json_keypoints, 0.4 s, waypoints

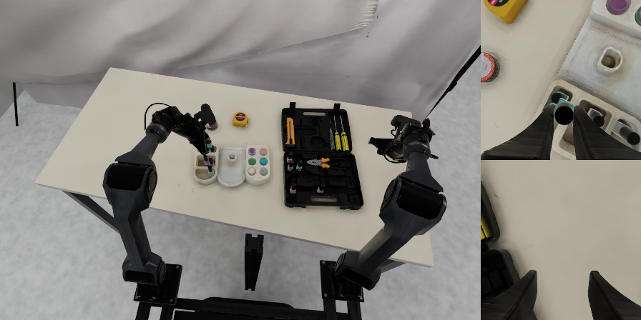R 379 -477 136, 33 -18 -93, -46 -89 1, 40. L 446 147 142, 28 -37 -88, -90 -42 -11, 14. Camera -132 15 962, 51 1 -86, 0 -100 -2
{"right": {"points": [339.6, -456.0, 247.6, 393.2, -450.7, 136.3, 365.7, -503.8, 136.6]}, "left": {"points": [412.5, 191.8, 247.8, 430.8, 139.9, 139.8, 461.1, 153.9, 143.5]}}

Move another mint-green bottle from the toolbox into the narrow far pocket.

{"right": {"points": [339.7, -455.6, 247.9, 393.3, -450.3, 136.5, 365.7, -503.7, 136.9]}, "left": {"points": [423.1, 217.4, 242.9, 446.0, 166.9, 136.0, 464.2, 175.1, 137.9]}}
